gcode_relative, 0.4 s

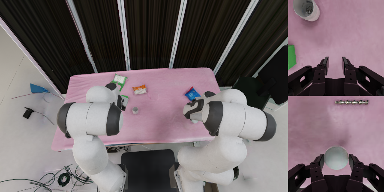R 362 -358 72, 0 0 -100, -1 -100 0, 51. L 431 223 85, 0 0 -100, -97 24 0, 28. Camera -115 37 1153, 54 -1 -84, -3 -100 -1

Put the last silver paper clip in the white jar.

T1 G91 G1 X0.0 Y0.0 Z0.0 A0.0 B0.0 C0.0 S10.9
T2 G91 G1 X-16.4 Y49.5 Z-42.6 A0.1 B-0.3 C-3.9 S32.0
